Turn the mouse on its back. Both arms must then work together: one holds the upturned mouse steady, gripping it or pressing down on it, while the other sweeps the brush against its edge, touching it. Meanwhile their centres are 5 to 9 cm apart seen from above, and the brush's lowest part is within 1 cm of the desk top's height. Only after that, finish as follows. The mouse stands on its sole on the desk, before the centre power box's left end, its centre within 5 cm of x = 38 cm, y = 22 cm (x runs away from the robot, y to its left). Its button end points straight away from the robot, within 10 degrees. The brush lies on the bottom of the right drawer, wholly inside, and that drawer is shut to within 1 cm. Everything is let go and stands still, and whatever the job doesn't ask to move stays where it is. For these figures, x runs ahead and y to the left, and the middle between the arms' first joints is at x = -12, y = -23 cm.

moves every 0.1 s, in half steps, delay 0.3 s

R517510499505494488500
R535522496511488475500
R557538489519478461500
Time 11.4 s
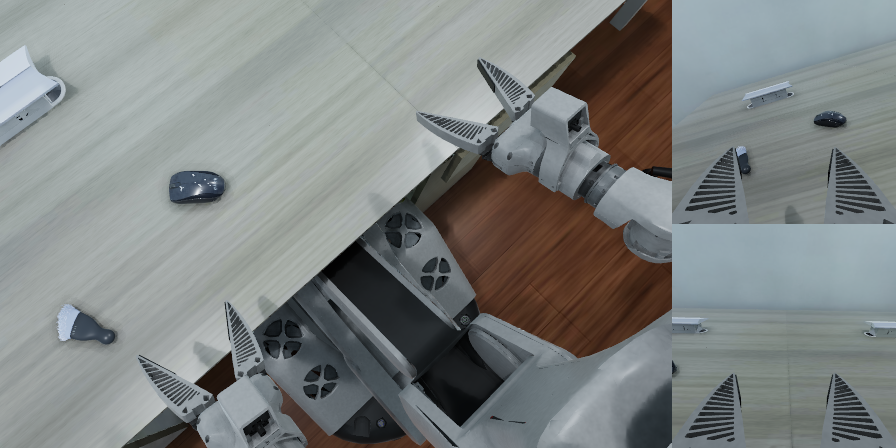C574 R542663350437532571574498567119e650629223 L447669261437539568578527556119e508609122

R571550486521472452500
R580558482521470446500
R580558482521472446500e521434492
R578558481522472448500e505446483
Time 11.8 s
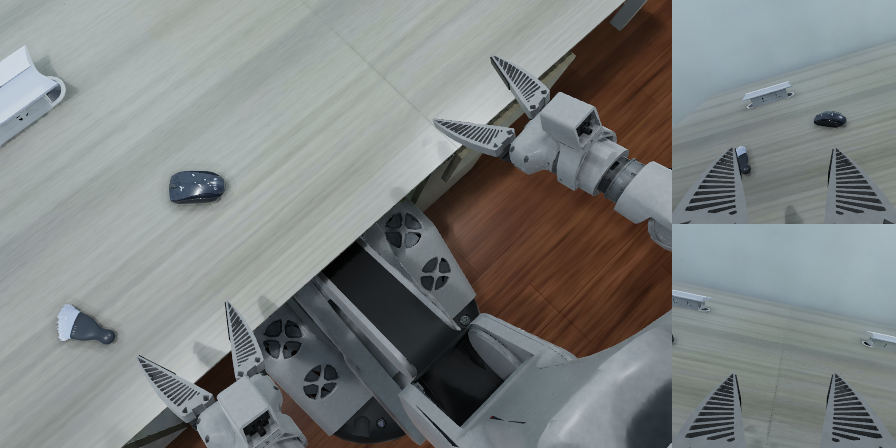C574 R550667350437537568565477573119e655622224 L447669261437539568578527556119e508609122

R584554489522474448500
R583560488522472448500
R583562491521472449500e476502470
R576586498520468451500e491522498
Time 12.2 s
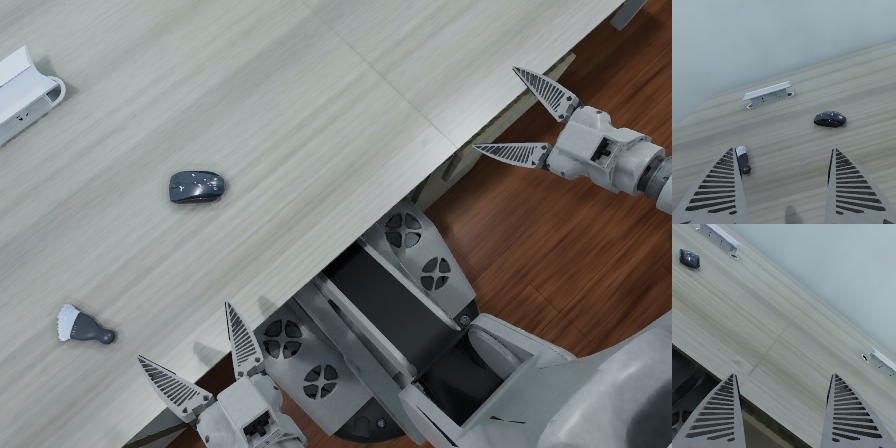C574 R565677347439549563534444576119e660611224 L447669261437539568578527556119e508609122

R568602507520466453500
R559616512521464455500
R553622512520462456500e510558543
R537602509514468467500e495564527
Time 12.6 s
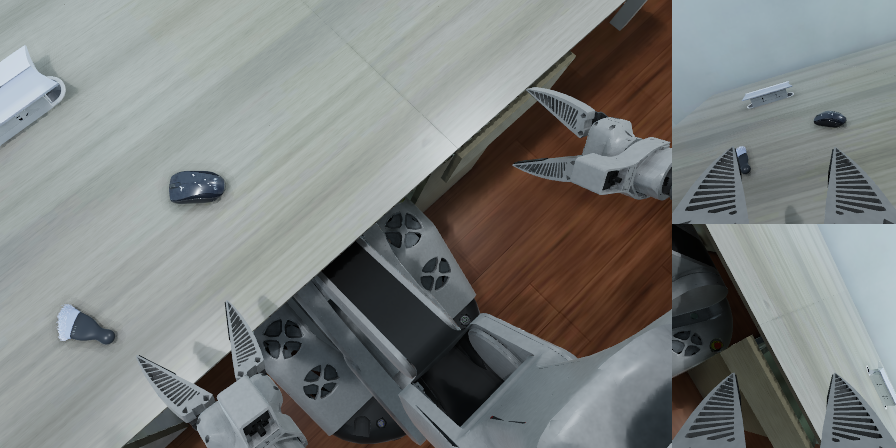C574 R579690346446559559499429570119e658610221 L447669261437539568578527556119e508609122

R526576510510478477500
R512538508506488487500
R500510503
R496500502e494508498
